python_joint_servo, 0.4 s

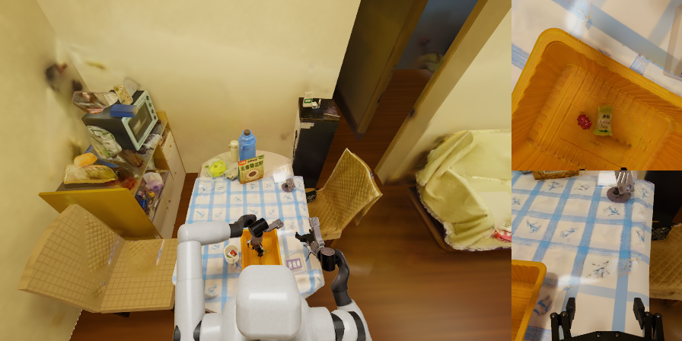R joints -10 28 3 -126 40 58 -12, 454 -246 166, 79 16 -59, 18 -98 -2, 71. L joints -97 8 121 -81 -126 61 20, 397 13 86, -1 0 -100, -83 -56 1, 44. Camera -78 46 1254, 68 -3 -74, -3 -100 1
right.servo_j([-0.180, 0.495, 0.055, -2.200, 0.699, 1.018, -0.213])
right.gripper.move(0.071)
left.servo_j([-1.693, 0.142, 2.104, -1.413, -2.205, 1.059, 0.354])
left.gripper.move(0.044)

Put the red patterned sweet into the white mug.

left.servo_j([-1.859, 0.487, 2.198, -1.676, -1.925, 1.065, 0.112])
left.gripper.move(0.000)
